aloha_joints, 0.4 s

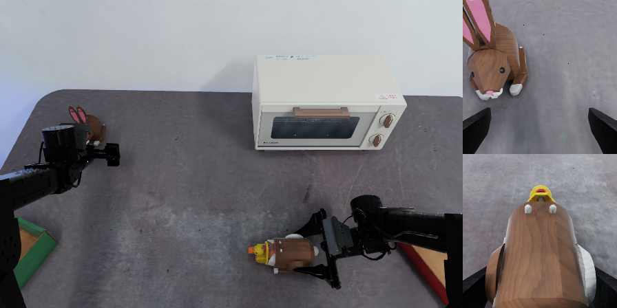R joints -1 104 46 -30 -60 -90, 274 -159 27, 2 87 -49, 100 -2 0, 74. L joints 6 120 75 10 7 7, 559 350 58, 80 -1 -59, -4 -100 -5, 85. Camera 3 -5 739, 62 -1 -79, -1 -100 1
[0.111, 2.094, 1.301, 0.180, 0.119, 0.117, 0.97, -0.017, 1.812, 0.810, -0.523, -1.040, -1.563, 0.84]

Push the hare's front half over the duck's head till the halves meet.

[0.144, 2.179, 1.376, 0.268, 0.077, 0.044, 0.98, -0.017, 1.812, 0.810, -0.523, -1.040, -1.563, 0.38]
